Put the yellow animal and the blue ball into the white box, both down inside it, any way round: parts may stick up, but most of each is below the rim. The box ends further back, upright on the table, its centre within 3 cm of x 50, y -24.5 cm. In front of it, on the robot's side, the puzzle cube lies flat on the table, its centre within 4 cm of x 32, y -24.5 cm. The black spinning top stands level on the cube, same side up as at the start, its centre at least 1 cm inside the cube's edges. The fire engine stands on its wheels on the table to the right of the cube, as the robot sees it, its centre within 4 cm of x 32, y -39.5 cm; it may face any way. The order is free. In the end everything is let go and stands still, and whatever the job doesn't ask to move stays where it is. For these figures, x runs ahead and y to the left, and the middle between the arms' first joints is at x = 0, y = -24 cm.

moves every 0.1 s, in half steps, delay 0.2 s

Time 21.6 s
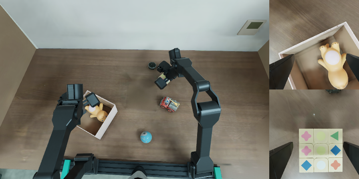C562 R541701370476594523571501570086 L429669315473587541582498557085

R500500500500500500460
R500498500500500500460
R495480492500496500460
R489462487500494500460
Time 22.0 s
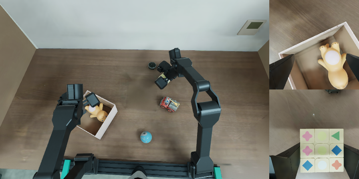C562 R541701370476594523571501570051 L429669315473587541582498557085

R474450470500486500460
R461448454500478500490
R459456451500476500490
R463460456500478500490
